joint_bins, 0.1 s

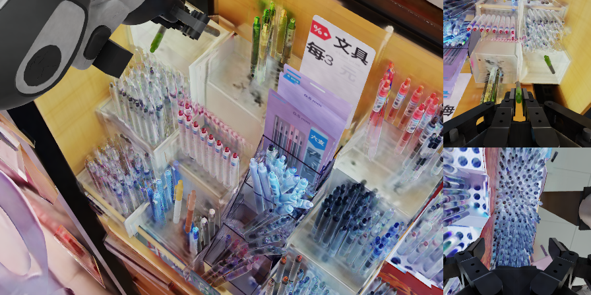R joints 0 -40 -1 -154 0 112 46, 324 -236 294, -3 2 -100, -100 3 4, 85. L joints -11 -39 12 -146 7 136 138, 459 238 422, 49 -4 -87, 12 99 2, 8. Camera 115 -21 914, 41 25 -88, 50 -86 -1

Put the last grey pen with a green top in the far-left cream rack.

128 128 128 128 128 128 128 255 131 121 130 113 131 149 128 1
